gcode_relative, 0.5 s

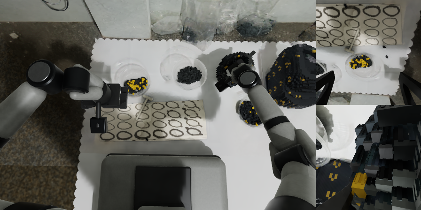R 546 -335 118, 19 -43 -88, 87 49 -6, 27. L 356 185 322, -1 -1 -100, -4 100 -1, 89. Camera 198 9 939, 25 3 -97, 4 -100 -2

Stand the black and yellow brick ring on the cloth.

T1 G91 G1 X1.1 Y-0.5 Z-46.2 A-0.1 B0.0 C0.0 S12.2
T2 G91 G1 X0.0 Y0.0 Z0.0 A0.0 B0.0 C0.0 S89.0
